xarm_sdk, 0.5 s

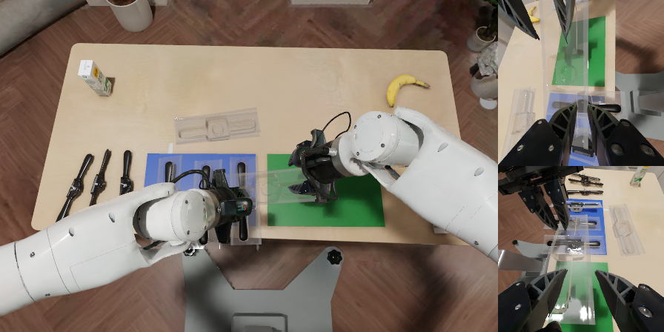R 484 -46 181, -2 50 -86, 100 8 2, 46. L 423 71 141, 27 -39 -88, -96 -14 -23, 15. Camera 293 32 854, 29 3 -96, 7 -100 -1
right.set_servo_cartesian([484.2, -46.3, 180.6, 178.4, -30.2, 95.3])
right.set_gripper_position(494)
left.set_servo_cartesian([423.4, 70.8, 141.5, -165.3, -24.5, -88.1])
left.set_gripper_position(156)

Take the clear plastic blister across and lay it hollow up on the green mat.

right.set_servo_cartesian([483.3, -48.2, 179.5, 178.5, -30.1, 95.3])
right.set_gripper_position(310)
left.set_servo_cartesian([423.4, 70.9, 141.4, -165.3, -24.6, -88.1])
left.set_gripper_position(129)
